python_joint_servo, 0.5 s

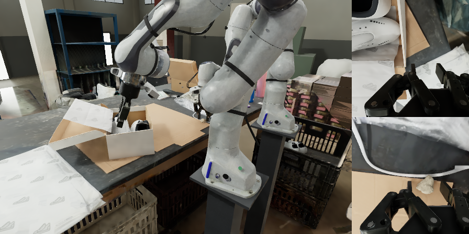R joints 25 10 8 -156 -5 166 -55, 330 -87 24, 0 0 -100, -100 -2 0, 56. L joints 0 -29 31 -164 48 148 -64, 353 501 198, 20 28 -94, -80 59 0, 42. Camera -290 937 540, 58 -71 -39, -77 -64 1
right.servo_j([0.431, 0.178, 0.137, -2.719, -0.088, 2.893, -0.958])
right.gripper.move(0.056)
left.servo_j([0.003, -0.514, 0.533, -2.863, 0.836, 2.588, -1.124])
left.gripper.move(0.042)

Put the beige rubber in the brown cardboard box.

right.servo_j([0.431, 0.197, 0.135, -2.710, -0.090, 2.900, -0.957])
